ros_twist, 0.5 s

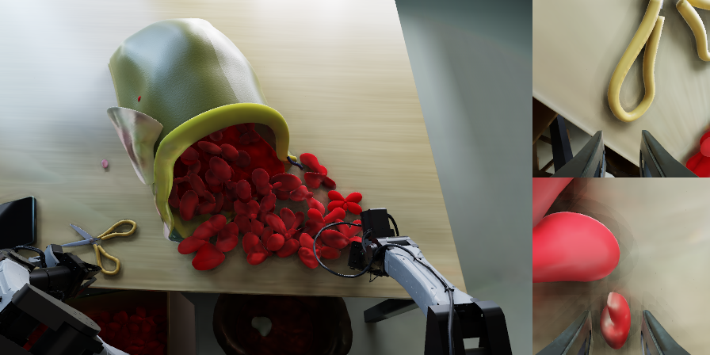R 305 -207 18, 17 -5 -98, -23 -97 0, 35. L 241 491 52, 33 -32 -89, 75 -48 45, 26. Camera 61 53 916, 48 1 -88, 3 -100 1

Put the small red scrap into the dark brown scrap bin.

right_twist: {linear: {x: 0.000, y: -0.002, z: 0.000}, angular: {x: -0.01, y: 0.00, z: -0.01}}
right_gripper: {position: 0.034}
left_twist: {linear: {x: -0.014, y: 0.011, z: 0.037}, angular: {x: 0.00, y: 0.01, z: 0.00}}
left_gripper: {position: 0.027}
